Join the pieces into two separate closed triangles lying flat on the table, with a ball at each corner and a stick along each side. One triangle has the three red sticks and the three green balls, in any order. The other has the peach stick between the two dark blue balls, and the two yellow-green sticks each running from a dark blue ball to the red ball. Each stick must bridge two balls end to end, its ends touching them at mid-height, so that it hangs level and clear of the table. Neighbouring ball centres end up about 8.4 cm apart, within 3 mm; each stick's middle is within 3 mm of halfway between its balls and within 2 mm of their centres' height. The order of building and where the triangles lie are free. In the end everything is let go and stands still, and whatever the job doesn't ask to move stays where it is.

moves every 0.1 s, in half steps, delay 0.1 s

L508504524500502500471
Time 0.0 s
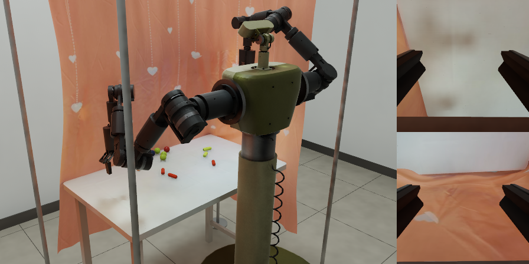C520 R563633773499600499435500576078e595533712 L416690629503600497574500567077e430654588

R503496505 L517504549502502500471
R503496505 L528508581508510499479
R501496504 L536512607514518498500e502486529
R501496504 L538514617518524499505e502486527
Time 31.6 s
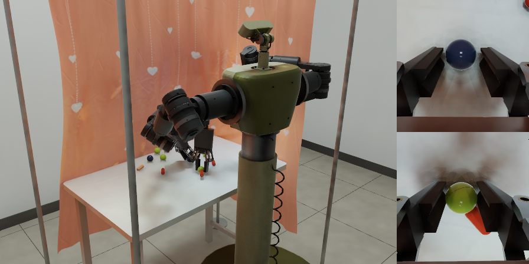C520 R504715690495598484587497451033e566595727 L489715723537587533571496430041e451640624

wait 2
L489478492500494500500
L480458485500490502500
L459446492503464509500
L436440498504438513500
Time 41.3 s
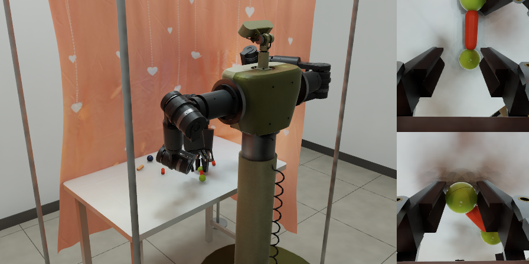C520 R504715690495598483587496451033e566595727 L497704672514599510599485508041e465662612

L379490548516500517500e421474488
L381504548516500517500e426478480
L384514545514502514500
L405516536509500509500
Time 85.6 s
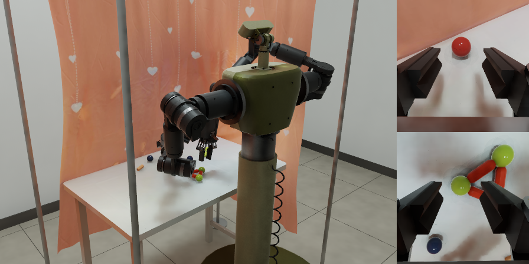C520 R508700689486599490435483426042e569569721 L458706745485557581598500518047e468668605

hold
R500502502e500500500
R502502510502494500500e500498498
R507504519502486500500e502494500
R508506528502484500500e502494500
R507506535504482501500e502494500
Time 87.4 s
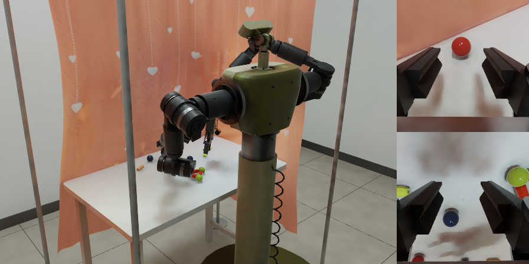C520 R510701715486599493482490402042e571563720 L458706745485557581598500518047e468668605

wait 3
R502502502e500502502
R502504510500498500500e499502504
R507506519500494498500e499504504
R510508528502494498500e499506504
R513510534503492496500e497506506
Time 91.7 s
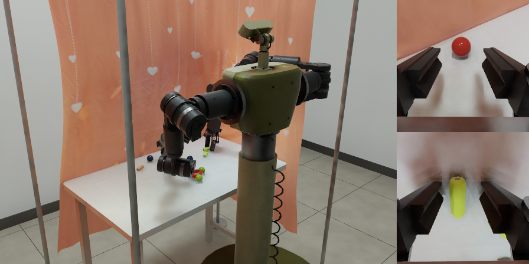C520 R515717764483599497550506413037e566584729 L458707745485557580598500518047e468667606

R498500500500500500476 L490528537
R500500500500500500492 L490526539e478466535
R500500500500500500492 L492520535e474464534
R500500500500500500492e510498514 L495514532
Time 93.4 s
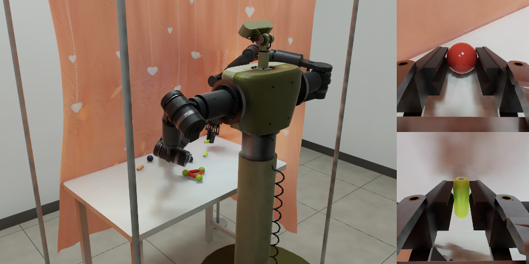C520 R516706765483598498550507414017e570575729 L456715757485557581598500518030e464657617

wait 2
L500500500500500500506
hold
L503482478498500500500
L506464458496500499500
L519454428483502495500
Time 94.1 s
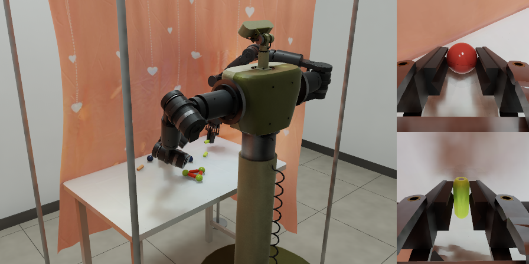C520 R516706765483598498550507414017e570575729 L456711755485558580598500518030e461658615

L529444401471504491500
L553452393464506486500
L566472391457508487500e501482518
L574490390453510487500e517482531
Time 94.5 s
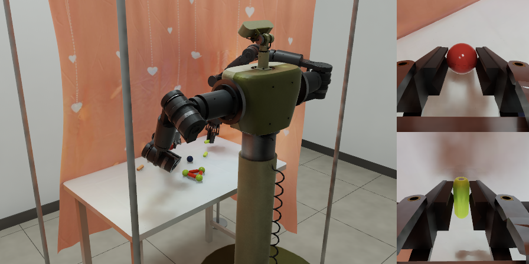C520 R516706765483598498550507414017e570575729 L464702733492576565599497515030e454657612

L577496393454508485500
L577502397458508485500
L574508400462508486500
L562522414469508489500
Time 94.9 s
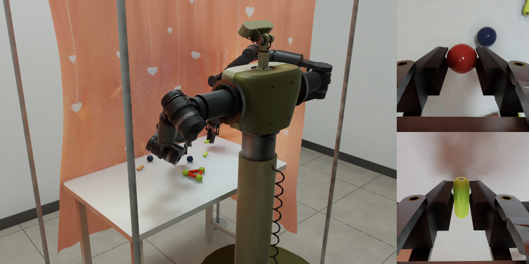C520 R516706765483598498550507414017e570575729 L480702710505593537599491511031e457653618

L553532429477506492500
L532542461487502494500
L514552488492502497500e497508491
L504542499e495504495
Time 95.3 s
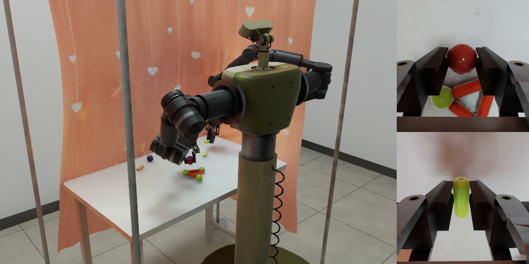C520 R516706765483598498550507414017e570575729 L490709699511597523599486509031e461654618

L500526500
L500512500
hold
hold
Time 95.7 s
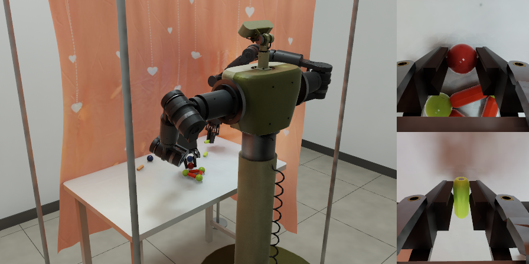C520 R516706765483598498550507414017e570575729 L490714699512597522599486509031e460655618

hold
R492500485500492500490e498500498
R475498450498470498490e497502493
R457494412498448498490e495506491
R445488396500434502490e494504489
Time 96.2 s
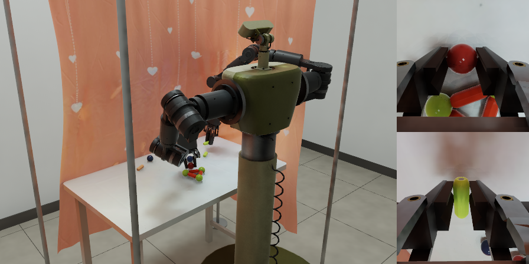C520 R513706757485599494562505422017e569575729 L490714699512597522599486509031e460655618

R439480397501432504490e492506487
R448478419505444505490e494506487
R467484452504466503490e495502491
R485492481500488500490e496504497
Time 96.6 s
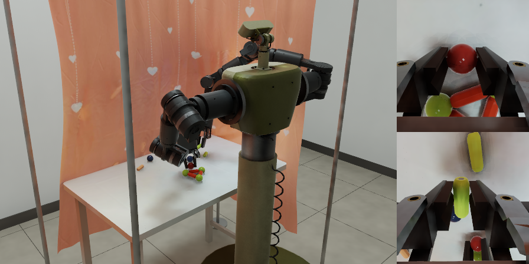C520 R501702738485598489590509457017e568576726 L490714699512597522599486509031e460655618

R496500497
hold
hold
hold
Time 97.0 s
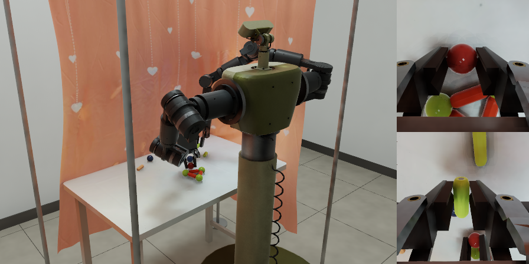C520 R500701738486598489591509460017e568577726 L490714699512597522599486509031e460655618

R499502492500496500490e500498500
R494510471500486500490e498510500
R486516449498474500490e494524501
R480520434498464502490e492536501
R475520427499462504490e492540501
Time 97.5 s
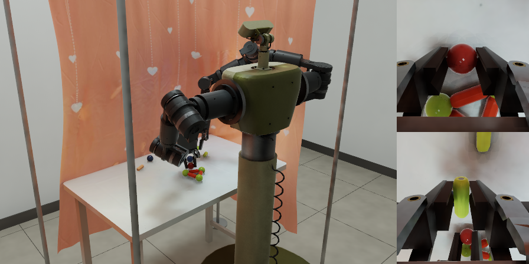C520 R498703730487598487596509473017e567580726 L490714699512597522599486509031e460655618

R470514431499462504490e490544498
R469508439499464504490e491544495
R471504451501472506490e493538495
R475502464501480506490e496528497
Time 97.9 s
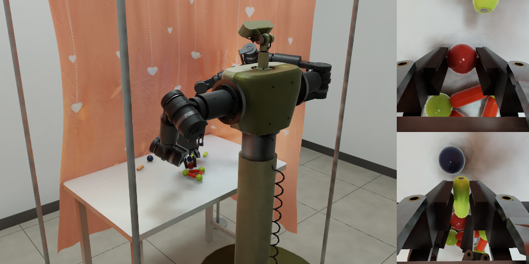C520 R492706716488598484599512501017e565589725 L490714699512597522599486509031e460655618

R486500484502488502490e496520497
R495500493e498508498
hold
hold
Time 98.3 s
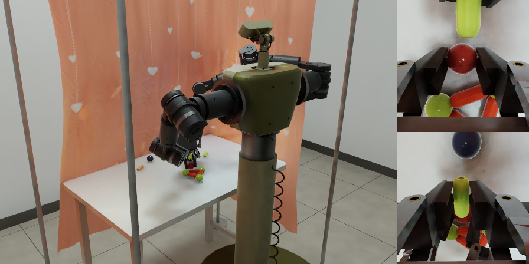C520 R489706712487598483599514508017e564593725 L490714699512597522599486509031e460655618

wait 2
R500516500e500514502
R500546502e498540502
R502552502e498546500
R502526500e500522500
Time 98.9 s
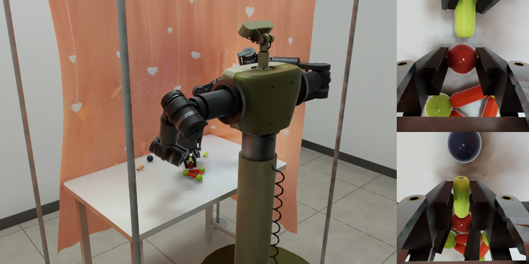C520 R490712713488598483599514508017e564597725 L490714699512597522599486509031e460655618

R500506500
hold
hold
hold
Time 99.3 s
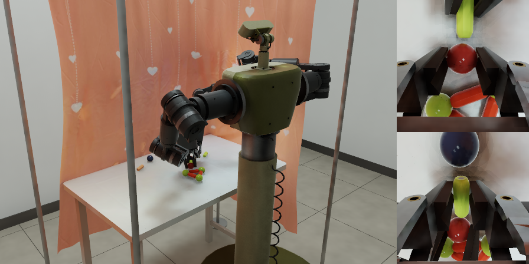C520 R490714713488598483599513508017e564600725 L490714699512597522599486509031e460655618

hold
R498496500e500500500
R494492499e500500500
R496492501e500502498
R498496500e500500500
hold
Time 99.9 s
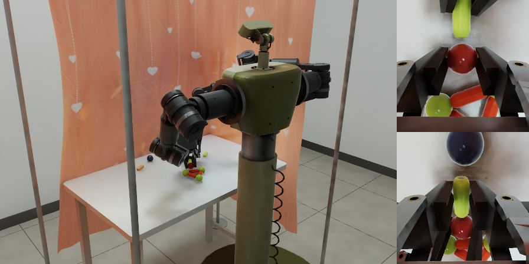C520 R489713713488598483599514508017e564600725 L490714699512597522599486509031e460655618

hold
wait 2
R501500494e502498502
R505502483e502492502
R505502481e500490502
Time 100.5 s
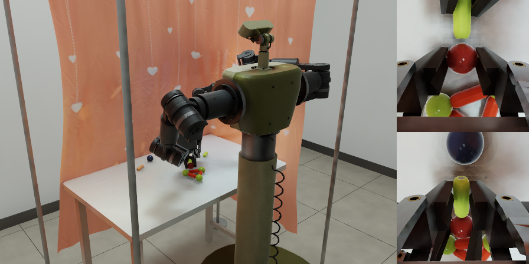C520 R489713712488598484599514509017e564600725 L490714699512597522599486509031e460655618

R502500490e500494500
hold
hold
hold
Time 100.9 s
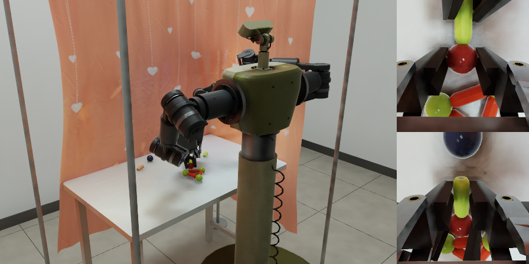C520 R490713711488598484599514509017e564599725 L490714699512597522599486509031e460655618

hold
R500500498500498500527
R500500498500500500527
R500500498498500500523
R499500504500500500506
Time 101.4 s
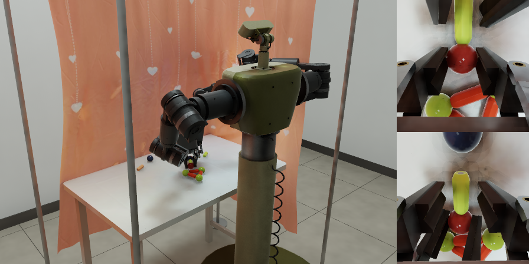C520 R490713710488598483599514509039e564599725 L490714699512597522599486509031e460655618

hold
hold
hold
R502484502
R503468505
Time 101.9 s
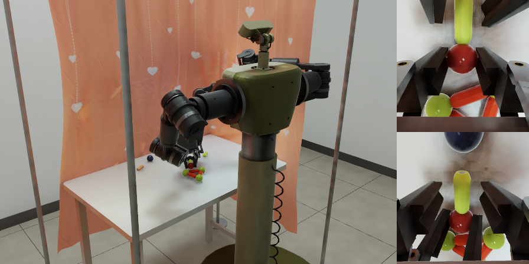C520 R490712710488598483599514509042e564598725 L490714699512597522599486509031e460655618

R503464507
R505468507
R503482505e510500516
R500496502e506510511
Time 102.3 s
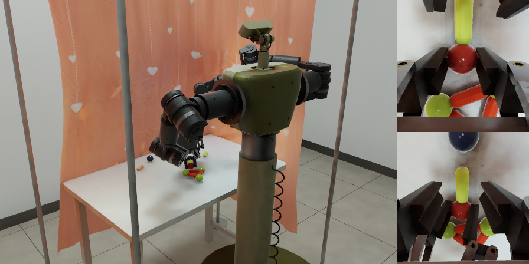C520 R490706711488598483599514509042e565593726 L490714699512597522599486509031e460655618

hold
hold
R501500506500502500500e500494500
R503502521504512501500e500478498
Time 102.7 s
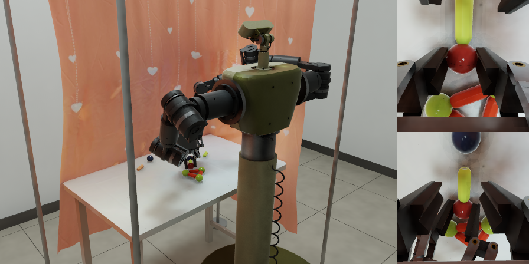C520 R490705711488598483599514509042e566593728 L490714699512597522599486509031e460655618

R504502541506524501500e499460492
R503498557508530501500e498452488
R502494565510530502500e500456488
R501492547506520503500e499470492
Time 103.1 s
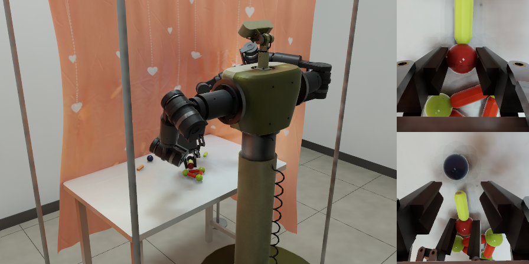C520 R491706721485598490599514491042e566587727 L490714699512597522599486509031e460655618

R501496522502508502500e501486496
R499498504
hold
hold
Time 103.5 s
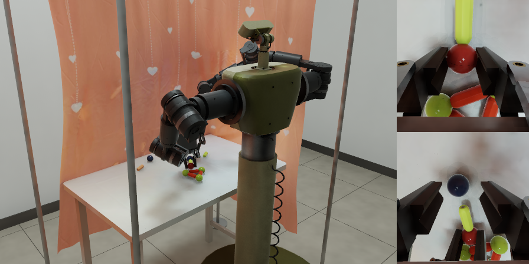C520 R492705726483598493598515485042e566584726 L490714699512597522599486509031e460655618

hold
R490520498e496526501
R482558501e489574504
R485566504e493582505
R498538500e498542502
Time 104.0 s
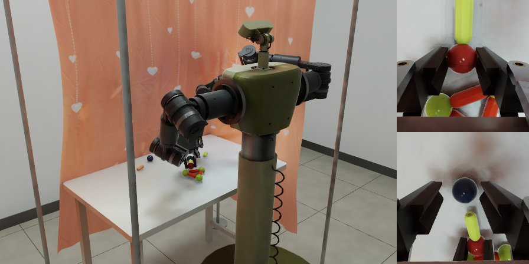C520 R489712725483598493598516485042e565591726 L490714699512597522599486509031e460655618

R500510498
hold
hold
hold
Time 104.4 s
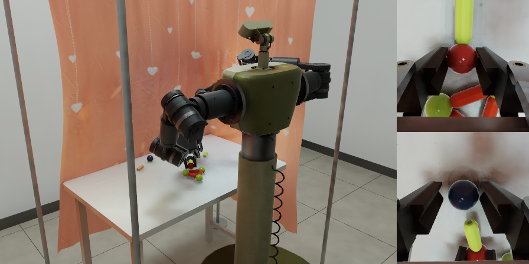C520 R488715725483598492597516484042e565596726 L490714699512597522599486509031e460655618

hold
R502500502e500498500
R503500505e500496500
R503502505e500498502
Re500500500
hold
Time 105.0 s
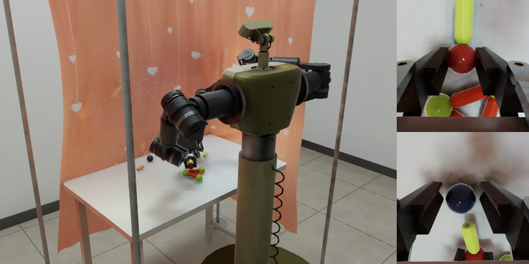C520 R489715726483598493598515484042e565595726 L490714699512597522599486509031e460655618

hold
hold
hold
R500500500500500500484
R500500500500500500484
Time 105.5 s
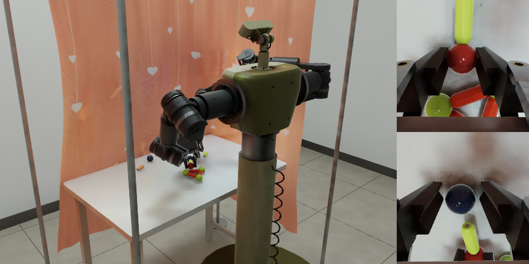C520 R489715726483598493598515484040e565595726 L490714699512597522599486509031e460655618

R500500500500500500488
R500500500500500500493
R500500500500500500493
R500500500500500500493
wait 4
R500496500e500496498
R500488502e500490500
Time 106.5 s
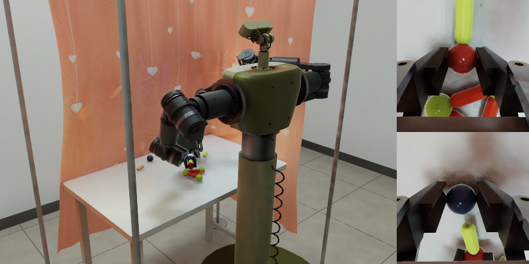C520 R489715726483598493598515484033e565595726 L490714699512597522599486509031e460655618

R499486504e502490500
R500494502e502496500
hold
hold
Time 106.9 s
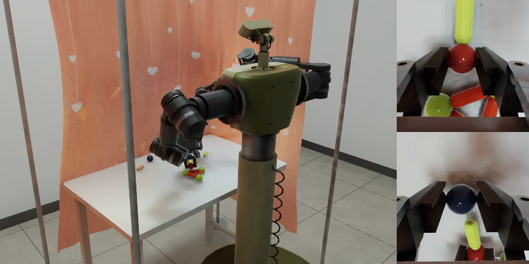C520 R489713727483598493598516484033e565594726 L490714699512597522599486509031e460655618

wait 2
R503500496e500496498
R506500489e500490500
R506500487e502492500
R503500494e500498500
hold
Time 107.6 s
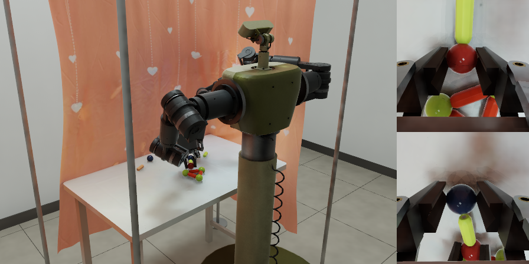C520 R490714724484598492598515485033e565592726 L490714699512597522599486509031e460655618

hold
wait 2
R495502503e498506498
R490502513e498518498
R492502513e498520500
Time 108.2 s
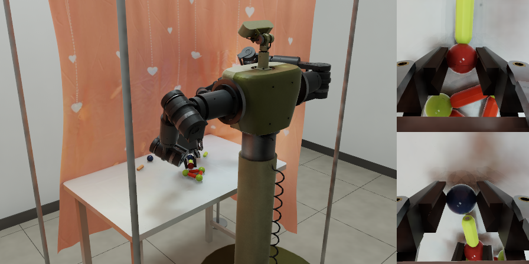C520 R489713726483598493597516484033e565593726 L490714699512597522599486509031e460655618

R497502506e500510500
hold
hold
hold
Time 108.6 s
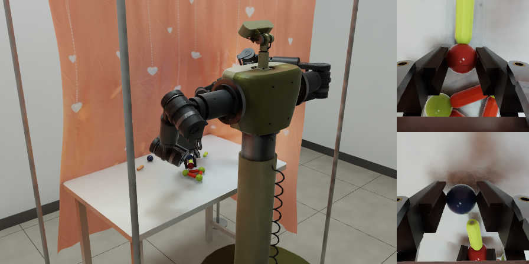C520 R488713727483598493597516484033e565594726 L490714699512597522599486509031e460655618

hold
R503502494e500496498
R508504485e500488500
R508502485e502488500
R503500494e500494500
hold
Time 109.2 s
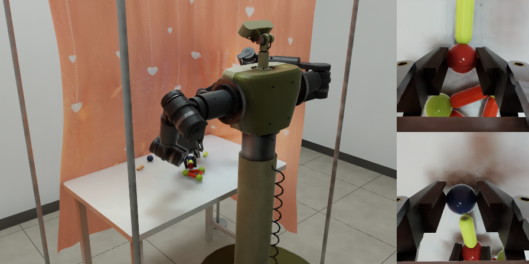C520 R490714724483598493598515485033e565593726 L490714699512597522599486509031e460655618

hold
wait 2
R499498504e500500500
R496496514e500504500
R496496516e500506500
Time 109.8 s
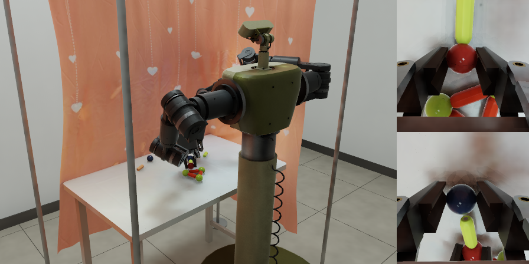C520 R489714725483598493598516485033e565593726 L490714699512597522599486509031e460655618

R499498508e500504500
hold
hold
hold
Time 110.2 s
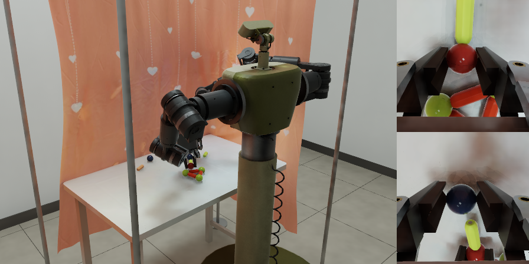C520 R489713727483598493598516485033e565593726 L490714699512597522599486509031e460655618

hold
R501502494e498498498
R504504484e500494498
R507504483e502494500
R504502490e500498500
hold
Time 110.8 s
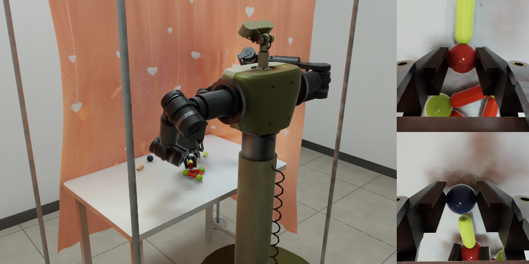C520 R490714724484598492598515485033e565593726 L490714699512597522599486509031e460655618

hold
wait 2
R499500494e498498498
R499496482e500498498
R499494480e500498500
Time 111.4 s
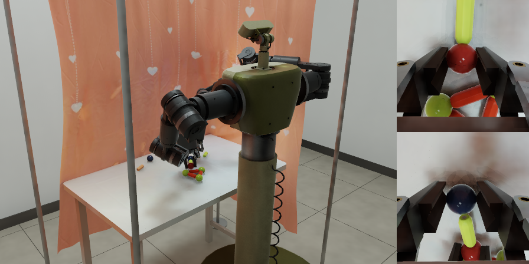C520 R490714723483598493598515485033e565593726 L490714699512597522599486509031e460655618

R500496490e500500500
hold
hold
hold
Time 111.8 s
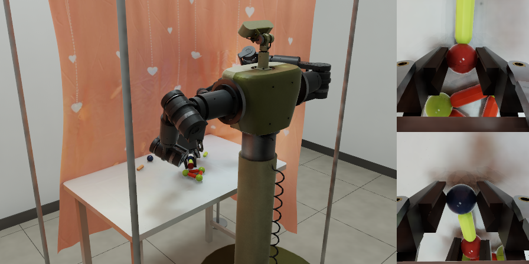C520 R490713721483598493598516485033e565592726 L490714698512597522599486509031e460655618

hold
R500500502e498500498
R500502510e498502500
R502502514e500502502
R501500508e500500500
hold
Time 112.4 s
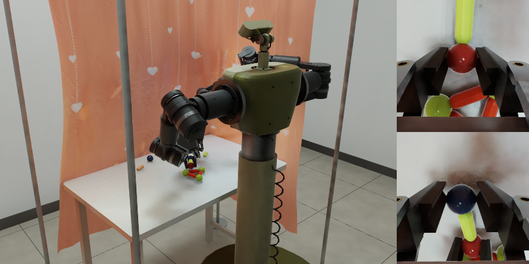C520 R490713722483598492598515484033e565592726 L490714699512597522599486509030e460655618

hold
hold
hold
hold
hold
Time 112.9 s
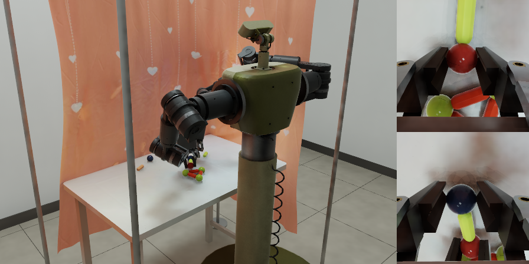C520 R490713722483598492598515484033e565592726 L490714699511597522599486509030e460655618

hold
R499500496e498500498
R498498490e498502498
R498498490e500502500
R501500494e500502500
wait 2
